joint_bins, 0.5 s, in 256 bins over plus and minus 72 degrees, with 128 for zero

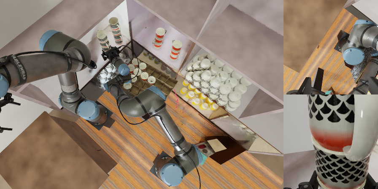R joints -19 -162 -58 21 90 0, 453 584 482, 33 89 -31, 94 -34 0, 68. L joints 99 -65 -65 -144 101 69, -163 365 1017, 9 -15 -98, 86 50 0, 87. Camera 47 -66 1603, 23 17 -96, 59 -81 0

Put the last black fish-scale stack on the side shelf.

128 128 128 128 128 128 98 128 128 128 128 128 128 254
